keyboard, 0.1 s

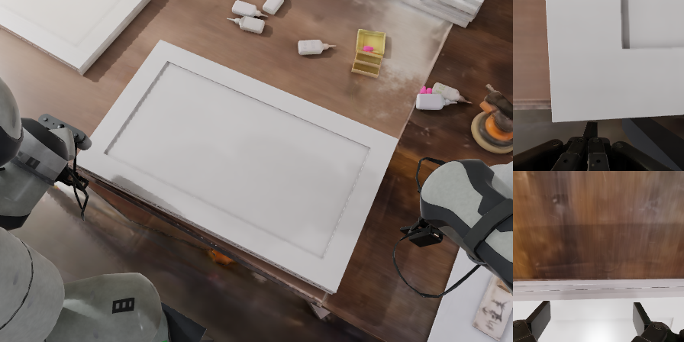R 309 803 237, -26 96 14, -49 0 -87, 87. L -413 937 344, 15 99 3, 87 -12 -48, 0. Camera 955, 0 93 37, 100 0 0

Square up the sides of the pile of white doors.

L> d3 w6 x1
